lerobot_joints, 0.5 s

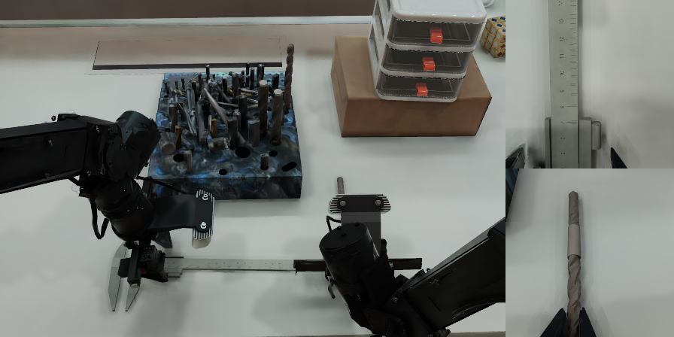R joints 39 101 29 33 34 23, 350 -153 10, 84 -5 -54, -6 -100 0, 9. L joints -23 112 76 -47 15 69, 327 114 16, -2 -29 -96, -100 5 1, 55. Camera -124 13 718, 66 -4 -75, -5 -100 1
{"right_j1.pos": 38.8, "right_j2.pos": 101.4, "right_j3.pos": 29.5, "right_j4.pos": 33.1, "right_j5.pos": 34.1, "right_j6.pos": 23.2, "right_grip.pos": 11, "left_j1.pos": -22.9, "left_j2.pos": 112.0, "left_j3.pos": 76.0, "left_j4.pos": -46.6, "left_j5.pos": 15.1, "left_j6.pos": 69.3, "left_grip.pos": 62}

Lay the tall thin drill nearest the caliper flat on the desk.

{"right_j1.pos": 38.8, "right_j2.pos": 102.0, "right_j3.pos": 29.3, "right_j4.pos": 34.2, "right_j5.pos": 34.5, "right_j6.pos": 23.2, "right_grip.pos": 39, "left_j1.pos": -22.9, "left_j2.pos": 112.1, "left_j3.pos": 75.6, "left_j4.pos": -46.0, "left_j5.pos": 15.1, "left_j6.pos": 68.6, "left_grip.pos": 21}
